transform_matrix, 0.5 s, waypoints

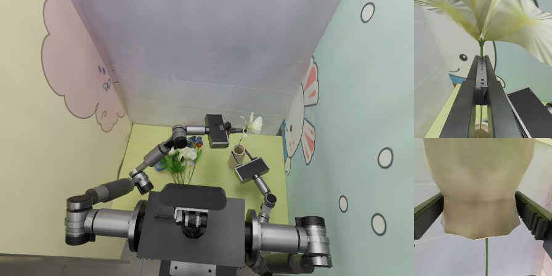R 463 -176 195, 86 49 -17, -49 87 0, 62. L 466 -171 408, 22 -94 -25, -97 -24 3, 0. Camera -89 -34 1335, 48 3 -88, 8 -100 1
right matrix: -0.149 -0.495 0.856 0.463 -0.080 0.869 0.488 -0.176 -0.986 0.004 -0.169 0.195; gripper: 0.062
left matrix: 0.090 -0.970 0.224 0.466 -0.231 -0.239 -0.943 -0.171 0.969 0.033 -0.245 0.408; gripper: 0.000

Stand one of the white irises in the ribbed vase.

right matrix: -0.146 -0.493 0.857 0.463 -0.079 0.870 0.487 -0.174 -0.986 0.003 -0.166 0.188; gripper: 0.021
left matrix: 0.076 -0.975 0.209 0.467 -0.214 -0.221 -0.951 -0.179 0.974 0.028 -0.226 0.414
